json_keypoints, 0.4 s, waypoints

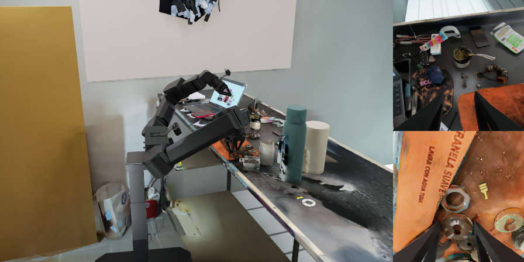R 503 -26 14, 0 1 -100, 83 56 1, 44. L 544 318 224, 77 0 -64, 0 -100 0, 40. Base. Camera 79 -1732 756, 12 93 -34, 99 -13 0
{"right": {"points": [502.9, -27.8, 134.3, 476.2, -44.4, 14.1, 529.4, -8.4, 14.5]}, "left": {"points": [452.0, 317.6, 300.5, 544.1, 288.1, 223.5, 544.0, 348.2, 223.8]}, "base": [0.0, 0.0, 0.000]}

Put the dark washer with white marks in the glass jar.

{"right": {"points": [503.2, -28.1, 136.3, 480.4, -40.9, 16.3, 523.4, -12.2, 16.3]}, "left": {"points": [451.9, 317.3, 300.5, 544.1, 288.2, 223.4, 544.0, 347.6, 223.8]}}
